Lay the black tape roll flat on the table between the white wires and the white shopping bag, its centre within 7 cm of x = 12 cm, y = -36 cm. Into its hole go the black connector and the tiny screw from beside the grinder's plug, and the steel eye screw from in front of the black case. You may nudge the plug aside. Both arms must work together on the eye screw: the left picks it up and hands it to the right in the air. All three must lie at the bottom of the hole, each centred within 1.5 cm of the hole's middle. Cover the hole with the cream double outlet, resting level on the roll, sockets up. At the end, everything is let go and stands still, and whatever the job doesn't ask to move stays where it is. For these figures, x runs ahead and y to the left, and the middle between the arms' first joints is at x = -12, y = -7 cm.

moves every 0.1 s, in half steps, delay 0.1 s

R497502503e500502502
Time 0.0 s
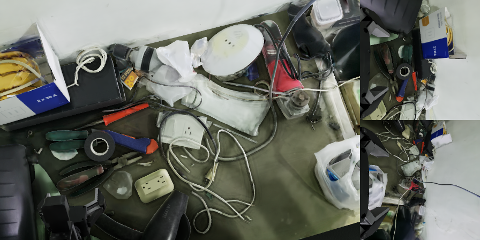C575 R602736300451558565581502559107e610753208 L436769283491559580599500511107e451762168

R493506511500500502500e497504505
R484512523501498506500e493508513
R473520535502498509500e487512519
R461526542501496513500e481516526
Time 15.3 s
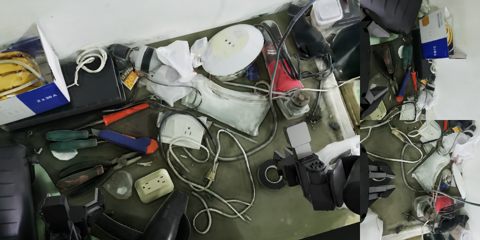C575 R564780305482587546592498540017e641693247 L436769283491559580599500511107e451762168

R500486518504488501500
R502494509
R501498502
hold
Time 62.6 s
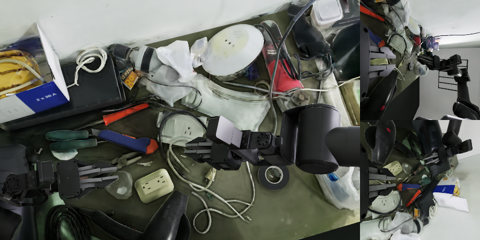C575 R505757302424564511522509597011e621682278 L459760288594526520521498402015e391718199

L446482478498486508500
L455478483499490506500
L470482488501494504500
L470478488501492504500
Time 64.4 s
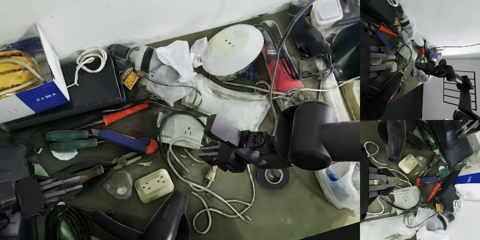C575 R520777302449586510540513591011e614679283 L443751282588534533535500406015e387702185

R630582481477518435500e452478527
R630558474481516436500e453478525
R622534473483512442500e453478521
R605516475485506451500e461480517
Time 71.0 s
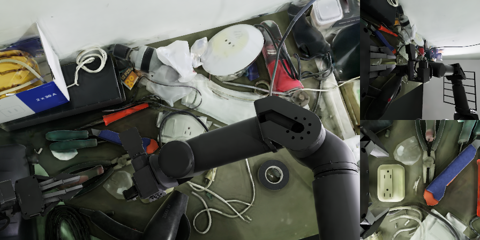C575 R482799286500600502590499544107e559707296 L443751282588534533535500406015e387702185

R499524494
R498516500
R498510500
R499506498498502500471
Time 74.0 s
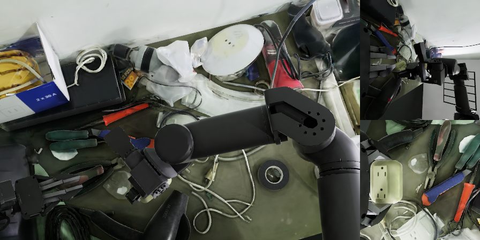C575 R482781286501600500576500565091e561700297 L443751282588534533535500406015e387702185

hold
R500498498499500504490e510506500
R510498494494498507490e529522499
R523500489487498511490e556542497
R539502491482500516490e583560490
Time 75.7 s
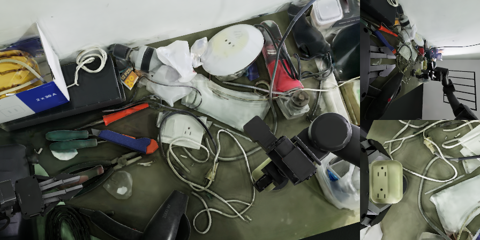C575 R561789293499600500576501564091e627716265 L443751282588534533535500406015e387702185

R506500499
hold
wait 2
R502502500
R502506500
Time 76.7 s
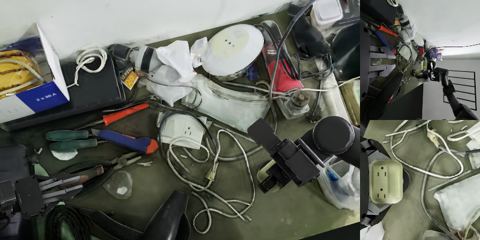C575 R563793293500600500576499565091e627717264 L443751282588534533535500406015e387702185

R500522500
R498520500
R498516500e499496504
R498512500e499494504
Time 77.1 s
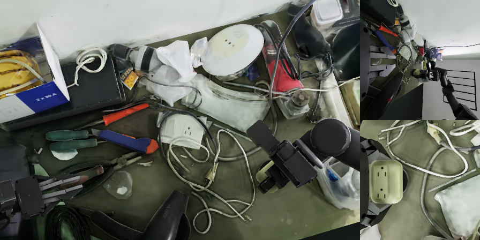C575 R562797293500600500576500565091e627718264 L443751282588534533535500406015e387702185

R502506500
R500504500
R500504500500500500518
R500502498500500500518
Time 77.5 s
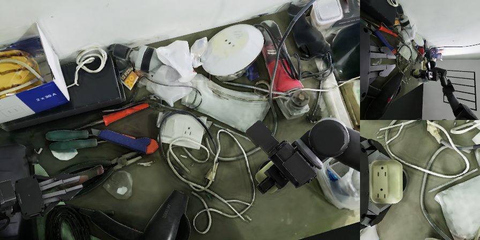C575 R563797293500600501576499565092e627718264 L443751282588534533535500406015e387702185

R499502498500500500514
hold
hold
hold
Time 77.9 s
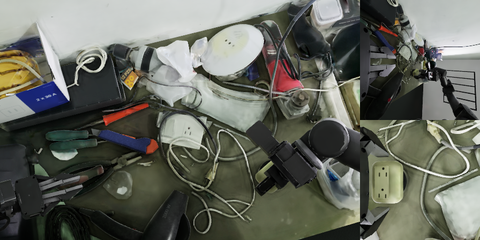C575 R563797293500600500576499565107e627717264 L443751282588534533535500406015e387702185

hold
R500496500
R500490500
R500480500
R501474502
R501472502
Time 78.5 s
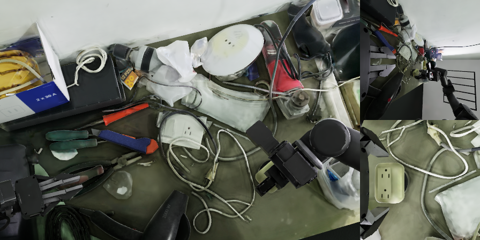C575 R562794293500600500576500565107e627716264 L443751282588534533535500406015e387702185

R501472502
R501474502
R501474502
R501474502
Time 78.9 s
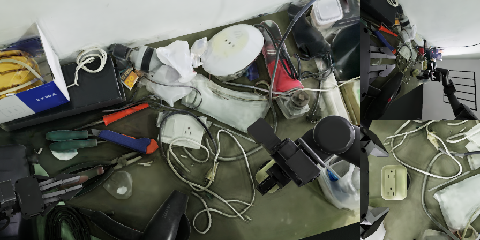C575 R562789293500600500576500565107e628714265 L443751282588534533535500406015e387702185

R501472502
R501472502
R501472502e505474505
R502478500e505476505
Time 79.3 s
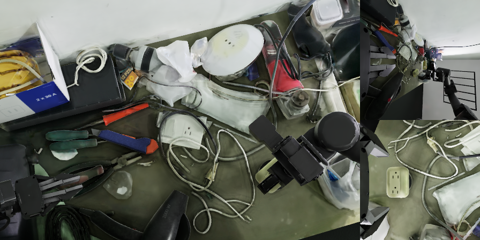C575 R562784293500600500576500565107e629712265 L443751282588534533535500406015e387702185

R501482502
R501490502
R501496502
hold
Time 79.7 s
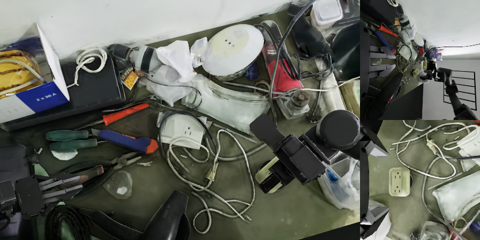C575 R562782293500600500576500565107e629709266 L443751282588534533535500406015e387702185

hold
hold
hold
hold
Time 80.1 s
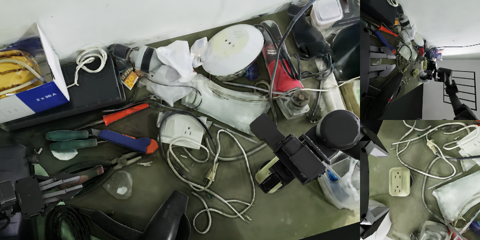C575 R562782293500600500576499565107e629709266 L443751282588534533535500406015e387702185

hold
hold
hold
hold
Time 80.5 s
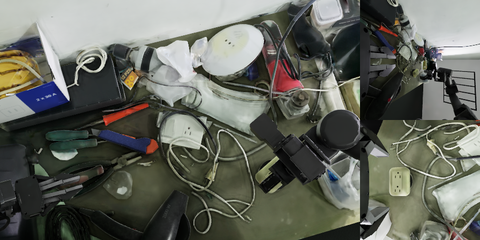C575 R562781293500600500576499565107e629709266 L443751282588534533535500406015e387702185

hold
hold
hold
hold
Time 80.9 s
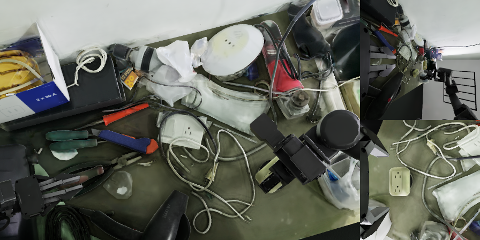C575 R562781293500600500576499565107e629709266 L443751282588534533535500406015e387702185

done
